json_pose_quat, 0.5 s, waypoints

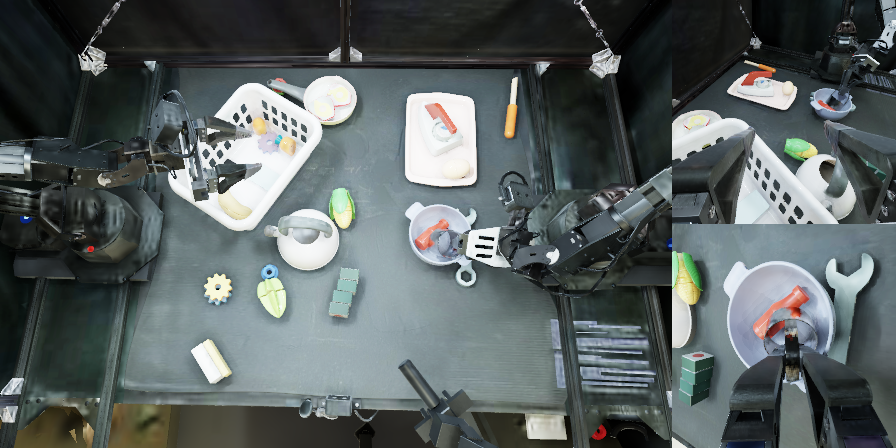R -23 -221 71, 38 46 -80, 5 -88 -47, 7. L 82 153 232, 27 -94 -19, -94 -30 14, 61. Camera -279 -2 925, 32 2 -95, 2 -100 -1
{"right": {"position": [-0.023, -0.221, 0.071], "rotation": [0.245, -0.949, 0.023, -0.195], "gripper": 0.007}, "left": {"position": [0.082, 0.153, 0.232], "rotation": [0.420, 0.647, -0.417, 0.480], "gripper": 0.061}}

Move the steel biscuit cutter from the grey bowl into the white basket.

{"right": {"position": [-0.021, -0.206, 0.184], "rotation": [0.237, -0.951, -0.017, -0.198], "gripper": 0.000}, "left": {"position": [0.038, 0.150, 0.202], "rotation": [0.371, 0.630, -0.546, 0.409]}}
